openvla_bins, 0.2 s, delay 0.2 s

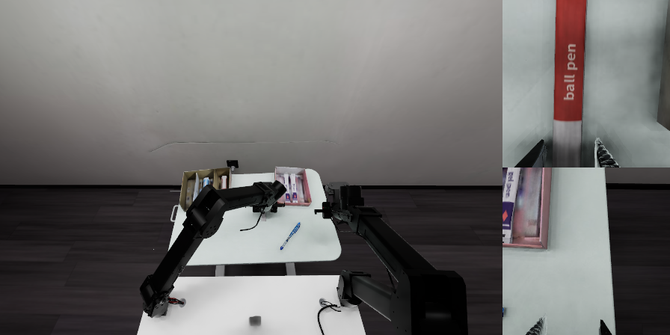R 318 166 799, 3 11 99, 100 -1 -3, 34. L 61 192 944, 2 35 94, 100 0 -2, 33. Camera 863, -3 -64 -77

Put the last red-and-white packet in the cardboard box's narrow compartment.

128 128 128 128 128 128 99 128 129 128 126 127 129 98
